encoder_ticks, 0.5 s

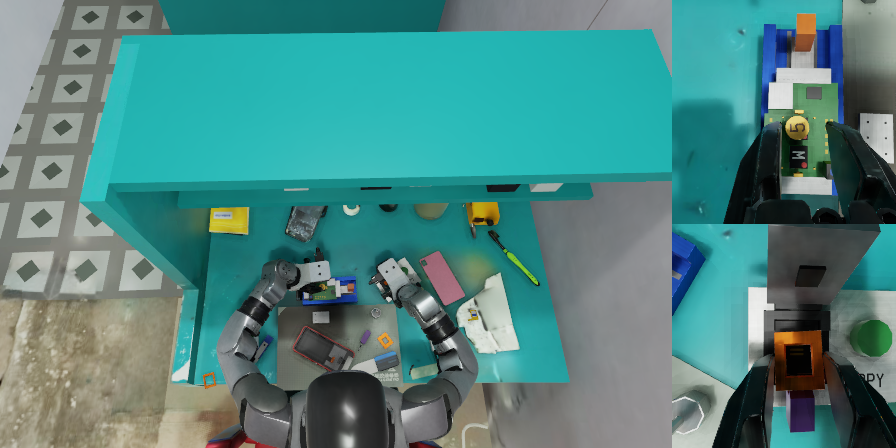R joints -36 -37 25 -3 42 72 -4, 316 -145 51, 46 15 -87, 52 -84 12, 27. L joints -54 36 -44 22 -6 25 -64, 314 45 76, 3 -57 -82, -100 -4 -1, 25. Camera 9 27 1188, 39 -2 -92, -3 -100 1
1639,1629,2334,2012,2525,2870,2007,27,1437,2457,1552,2293,1977,2333,1315,25

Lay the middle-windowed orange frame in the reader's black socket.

1634,1631,2329,2013,2523,2876,2003,16,1437,2457,1552,2293,1977,2333,1315,24
